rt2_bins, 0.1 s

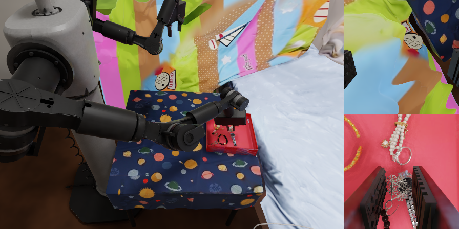R 697 -63 46, 30 15 -94, 91 -34 23, 21. L 457 395 359, 0 2 -100, -69 -72 -2, 80. Camera 323 -766 866, 7 71 -70, 99 -10 0

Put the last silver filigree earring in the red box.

0 128 129 129 128 126 128 144 128 128 128 128 128 128 0
